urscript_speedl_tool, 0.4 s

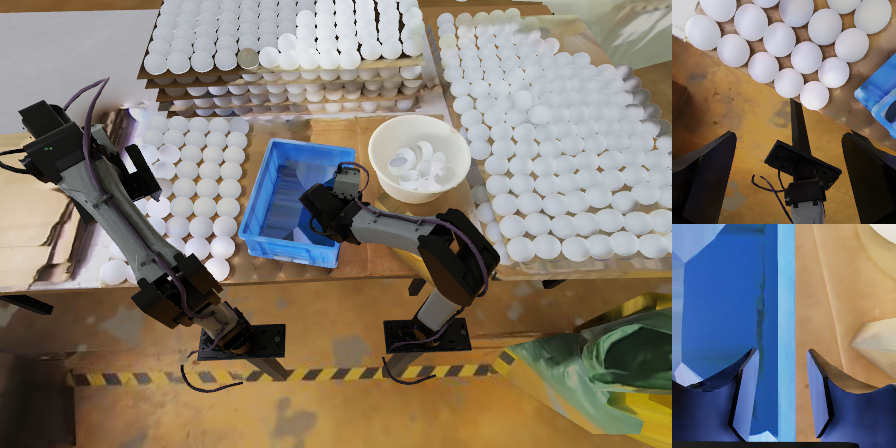R 23 814 496, 13 61 78, 98 2 -18, 41. L -408 599 380, -24 89 39, 85 0 52, 87. Camera 911, 1 87 49, 100 -1 0

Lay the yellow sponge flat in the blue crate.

speedl(in_tool([0.104, -0.001, -0.085, 0.10, -0.06, -0.07]), a=5) # right
rq_move(31) # right
speedl(in_tool([0.000, 0.000, 0.000, 0.00, 0.00, 0.00]), a=5) # left
rq_move(0) # left
